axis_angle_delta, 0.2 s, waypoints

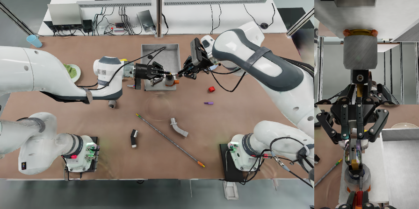R 346 -103 335, 1 64 -77, 100 0 1, 11. L 338 -34 347, 2 -98 -21, 100 2 0, 9. Camera -54 20 937, 35 1 -94, -1 -100 -1

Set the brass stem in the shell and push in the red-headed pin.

right position: -0.6 -0.9 -0.3; rotation: 0.97 0.04 0.24 4.2; gripper: 0.0
left rotation: -0.96 -0.20 -0.20 0.1; gripper: 0.0
